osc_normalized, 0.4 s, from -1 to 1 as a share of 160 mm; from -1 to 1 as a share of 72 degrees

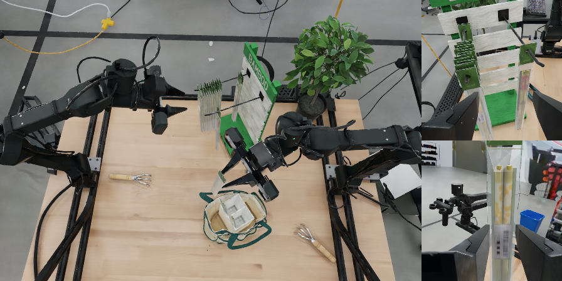R -104 -25 403, -54 84 -4, 83 54 13, 21. L 141 93 345, 21 -89 -41, -98 -20 -7, 45. Camera -292 1 1032, 42 1 -91, 3 -100 0

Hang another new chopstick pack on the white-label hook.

[-0.219, 0.126, 0.100, -0.019, 0.216, 0.225, 0.76, -0.523, -0.069, 0.294, -0.125, -0.182, -0.412, -0.15]
